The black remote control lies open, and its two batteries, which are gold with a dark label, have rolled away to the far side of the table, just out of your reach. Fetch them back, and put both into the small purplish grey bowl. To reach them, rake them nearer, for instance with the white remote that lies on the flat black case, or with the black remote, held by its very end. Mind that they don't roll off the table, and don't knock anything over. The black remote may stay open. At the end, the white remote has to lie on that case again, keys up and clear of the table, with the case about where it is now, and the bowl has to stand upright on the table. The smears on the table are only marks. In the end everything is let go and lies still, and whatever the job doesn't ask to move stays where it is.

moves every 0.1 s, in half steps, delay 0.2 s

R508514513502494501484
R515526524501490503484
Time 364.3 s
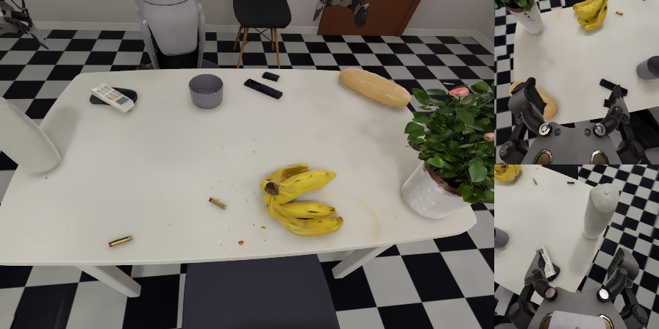C553 R380584380543560432414503449122e357568498 L571577433492558419400500510121e521561536

R530556551504480506475
R545580574506472506483
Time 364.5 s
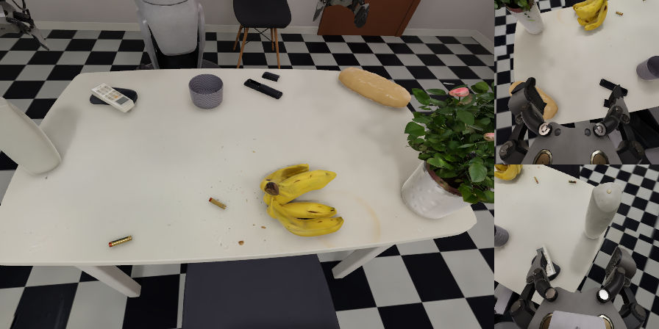C553 R381584381543560433415502447116e357568499 L571577433492558419400500510121e521561536

R553596589508468507475
R553600594511468506483
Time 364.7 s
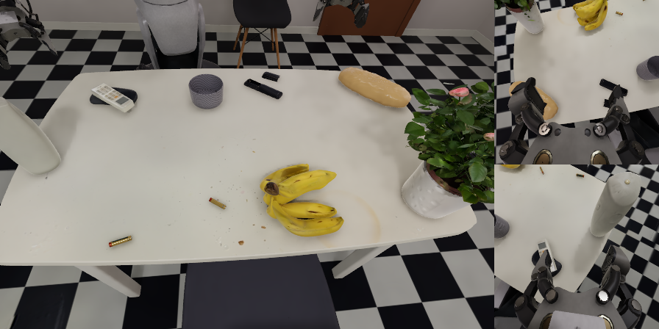C553 R385591387548561437421500439096e357566504 L571577433492558419400500510121e521561536

R552596591511468506484e457458536
R551592587508468507491e441456523
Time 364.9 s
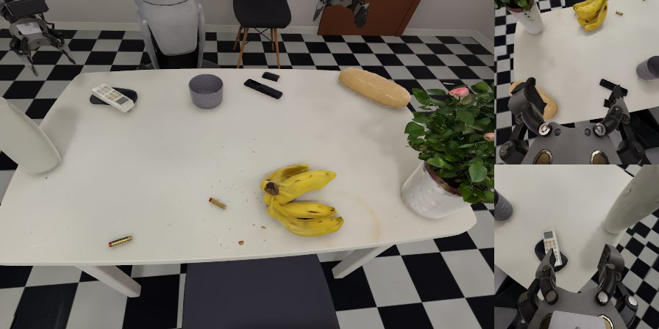C553 R390600396553564445429499430081e357563509 L571577433492558419400500510121e521561536

R536572571508474507495
R525546549508484503500
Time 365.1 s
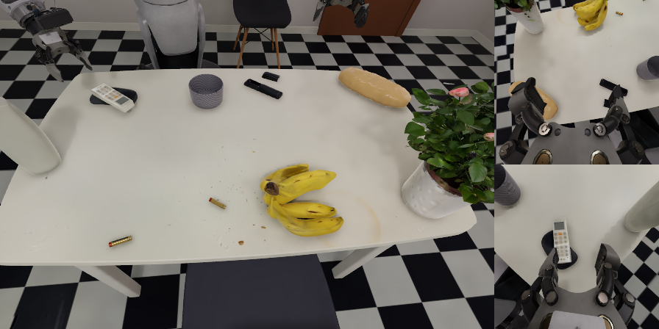C553 R396610404557566452436499423072e354560512 L571577433492558419400500510121e521561536

R511518521502492501500e469484497
R503508510e470486495
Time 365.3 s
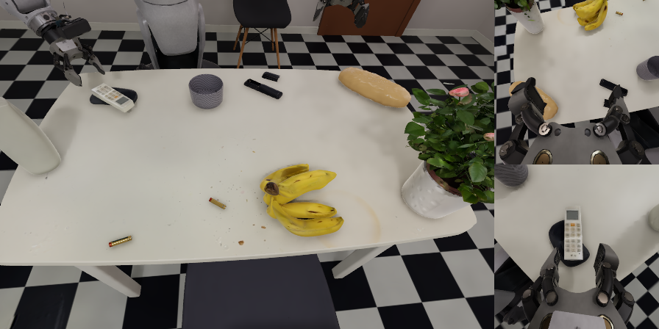C553 R399616411559569459443500418069e350557513 L571577433492558419400500510121e521561536

R499504504
hold
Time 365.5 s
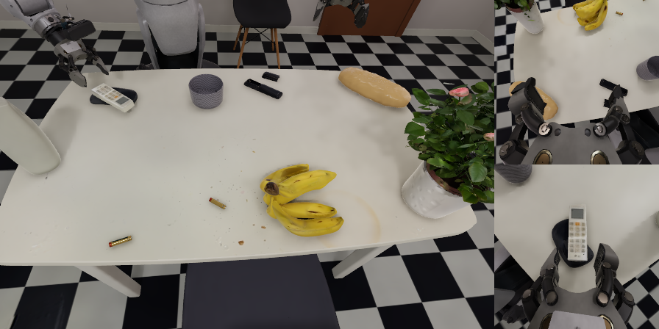C553 R400618412560569460445500417069e348556513 L571577433492558419400500510121e521561536

hold
hold
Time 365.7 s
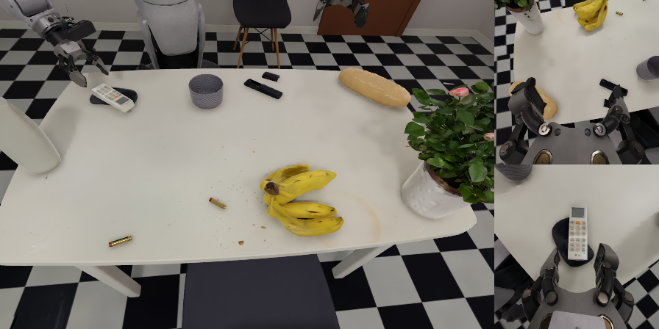C553 R400618412560569461445500416069e347556513 L571577433492558419400500510121e521561536

hold
R500512500496502501492
R503526499489502500492
R503540503490502498493e478488496
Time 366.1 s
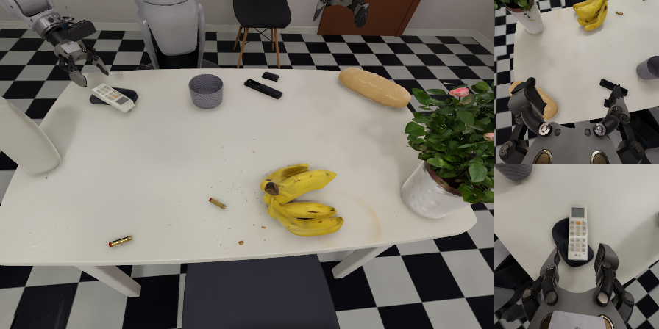C553 R400618412560569461445500416069e347556512 L571577433492558419400500510121e521561536

R502548505492500497500e472490488
R499538508
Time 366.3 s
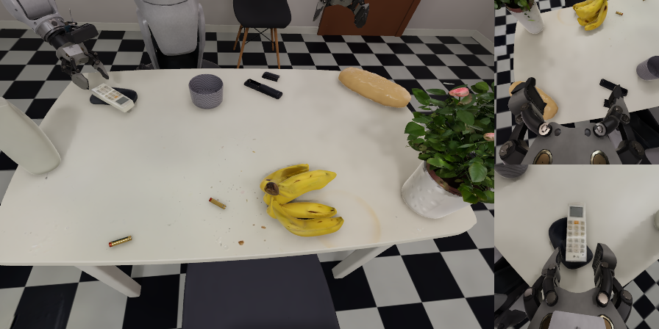C553 R400621411560567456444496417062e347555513 L571577433492558419400500510121e521561536

R501522504
R501504496500500500460
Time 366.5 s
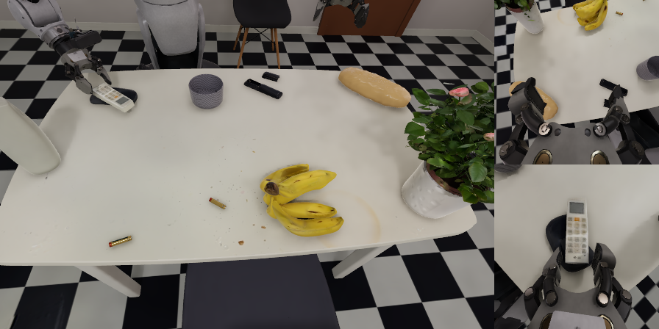C553 R400626412560566455444494417060e344554512 L571577433492558419400500510121e521561536

R501502498500500500460
R500500500500500500460
